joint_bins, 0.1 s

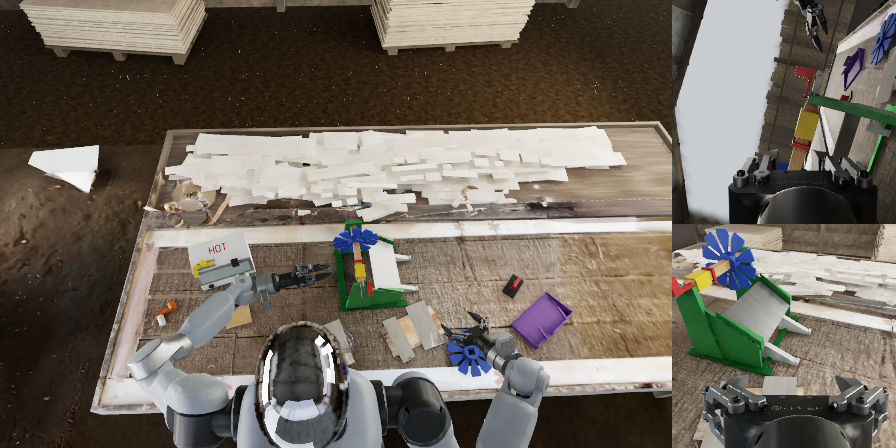R joints -108 65 86 113 16 -26 -67, 300 -456 204, 76 33 -56, 39 -92 -2, 102. L joints 39 -49 27 -80 40 -47 -17, 475 -49 221, 18 -98 8, -23 -12 -97, 40. Camera -109 -34 1412, 54 -3 -84, -4 -100 2

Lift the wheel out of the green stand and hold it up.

128 128 128 128 128 128 128 255 121 127 135 133 137 131 119 108
